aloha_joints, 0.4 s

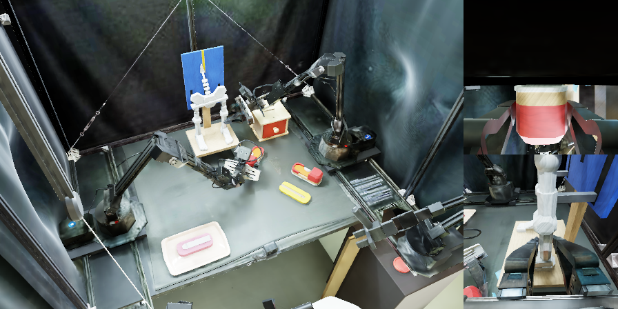R joints -49 11 39 118 54 -145, 238 -54 159, 3 98 -20, 100 -3 0, 20. L joints -7 39 10 110 48 -140, 80 -107 32, 62 -70 -34, 75 66 0, 49. Camera -826 349 1153, 63 -26 -73, -38 -92 0
[-0.125, 0.689, 0.173, 1.914, 0.846, -2.448, 0.79, -0.860, 0.187, 0.684, 2.068, 0.949, -2.528, 0.32]

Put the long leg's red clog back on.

[-0.174, 0.597, 0.099, 1.608, 0.967, -2.209, 0.49, -0.860, 0.053, 0.642, 1.951, 0.879, -2.332, 0.00]
